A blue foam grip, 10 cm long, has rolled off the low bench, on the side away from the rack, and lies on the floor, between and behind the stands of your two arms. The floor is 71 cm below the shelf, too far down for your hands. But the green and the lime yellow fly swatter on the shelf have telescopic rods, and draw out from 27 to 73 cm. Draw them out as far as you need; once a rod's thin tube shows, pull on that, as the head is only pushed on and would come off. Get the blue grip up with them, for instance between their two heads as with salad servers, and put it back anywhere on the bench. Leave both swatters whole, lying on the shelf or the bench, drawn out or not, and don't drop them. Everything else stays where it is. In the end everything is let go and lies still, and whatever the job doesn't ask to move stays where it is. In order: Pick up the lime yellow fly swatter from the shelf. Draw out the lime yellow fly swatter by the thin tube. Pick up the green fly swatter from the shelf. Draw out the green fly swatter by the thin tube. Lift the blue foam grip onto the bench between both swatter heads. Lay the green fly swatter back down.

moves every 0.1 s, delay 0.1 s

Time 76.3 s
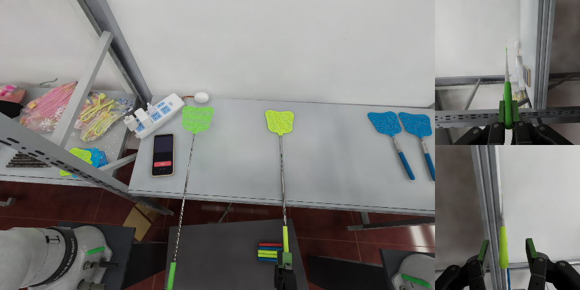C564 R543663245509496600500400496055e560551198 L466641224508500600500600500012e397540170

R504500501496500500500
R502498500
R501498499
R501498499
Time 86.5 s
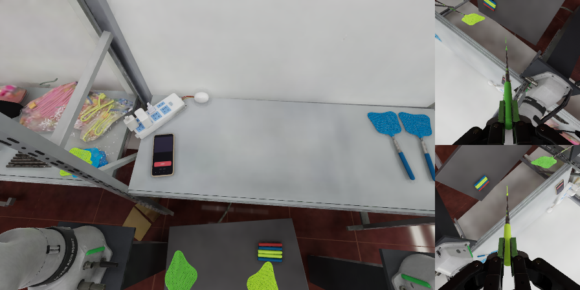C564 R542598139486571569421450535012e596511194 L429590142530567567418555482012e389505205

R512499464481482492490 L470488468480520517490
R515511466481481494490 L467500471480520515490
R518522468481481495490 L465512475480521514490
R520539473482483499490 L463531482480520511490
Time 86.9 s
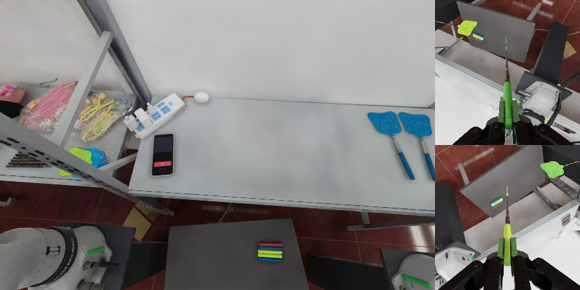C564 R547600124481585550411464528012e600508197 L420589131533582548409541492012e391502212

R521551478484484501490 L463545488481520508490
R521563486486487504490 L465559497483518504490
R519569492488489507490 L466568504484515502490
R516572496490491510490 L468574509485512499490
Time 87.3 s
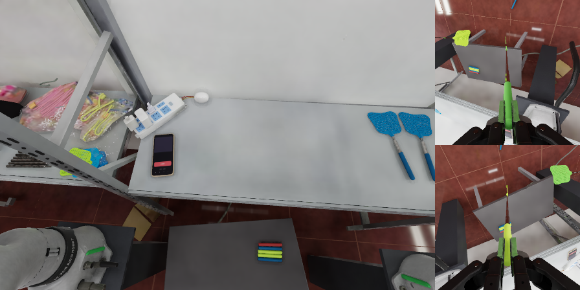C564 R554617116475591533407468519012e602506198 L410604125537589528407537505012e391500217

R515574497491493511490 L470576512486510498490
R516576494491494511490 L471576513487508497490
R517579491490495510490 L472576511487507496490
R518580489490495509490 L473578509488506496490
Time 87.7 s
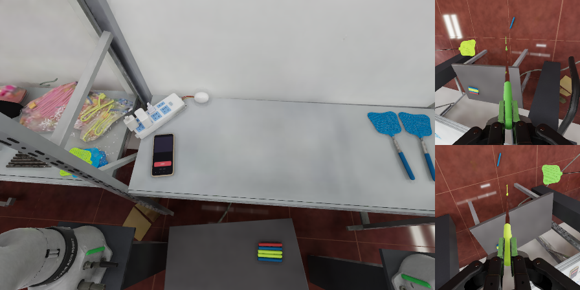C564 R559638116462589524410458514012e599509195 L402627128543589514410542511012e388501216

R519581488490496508490 L473579507488506495490e456517474
R518581487491496507490 L474580507489505495490e445525469
R518582487491496507490 L475580506489505494490
R517582487492497506490 L478581505490504494490
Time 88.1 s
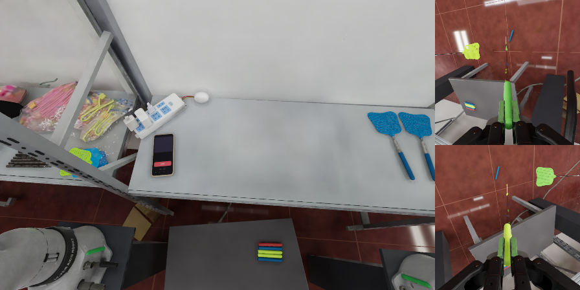C564 R565661115453587516414451511012e591519186 L394650132548588503413547514012e376507208

R516583486492498506490 L481582505491504494490
R514584484493499505490 L484583506492502495490
R512585484494500505490 L484584506493502495490
R511586485496501505490 L484584505493501495490e430576477
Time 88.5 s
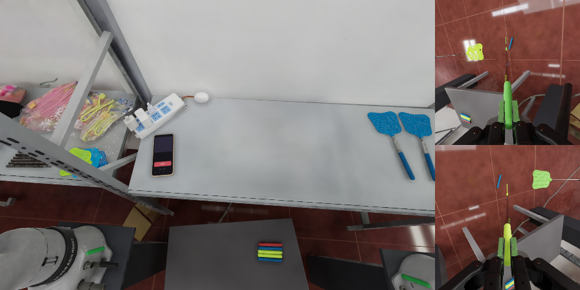C564 R570684114447584511416446510012e587534174 L389674136553585496417553516012e358521199

R509587487497501506490e497575456 L484584503493500495490e434582483
R509588487497501506490 L484585503494500495490
R508588488497502506490 L484586502494499495490
R508589489497502506490 L484586502494499496490
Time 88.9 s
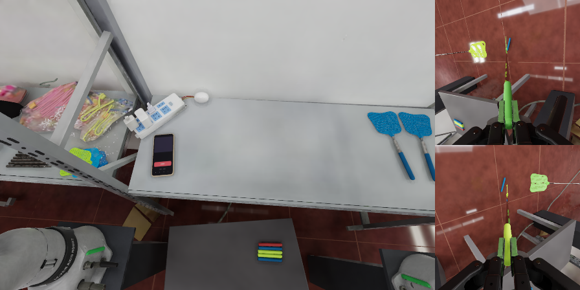C564 R573707114443581511419442510012e586553163 L386698141558581494421559517012e342542194

R508589489498502506490 L484586501494499496490
R507582490498502505490 L485577500494499497490e470582505
R507574490497502505490 L485569498494499498490e476575509
R504551491497502504490 L487545494494499499490
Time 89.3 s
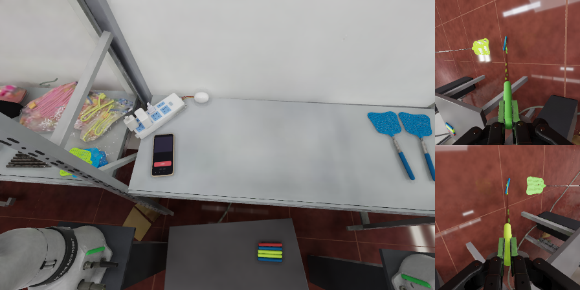C564 R575729113439579512422438510012e589572156 L384721145563577493424563517012e333564193

R502532492497501503490e501537500 L489525490494499501490
R500516492497501502490e497521503 L490508488494498502490
R499507493496501501490 L490499487494497503490
R501504495497502500490 L491495488495497503490
